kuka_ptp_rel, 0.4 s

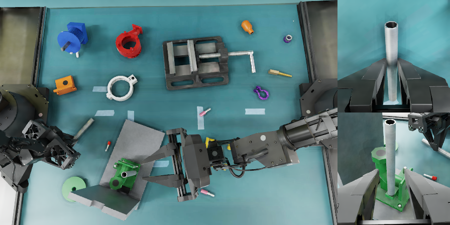R joints 19 18 30 17 -33 -12, -151 63 142, -15 96 -25, 99 16 1, 28. L joints -39 -13 65 25 39 71, -67 295 15, 20 -17 -97, 64 77 0, 12. Camera -142 2 673, 23 2 -97, -1 -100 -2

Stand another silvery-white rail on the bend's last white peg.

R: PTP_REL {A1 0.60, A2 -10.00, A3 9.88, A4 0.72, A5 0.31, A6 -0.31}
R: GRIP(28.5)
L: PTP_REL {A1 9.67, A2 -7.82, A3 -4.37, A4 -14.26, A5 6.45, A6 18.62}
L: GRIP(0.0)
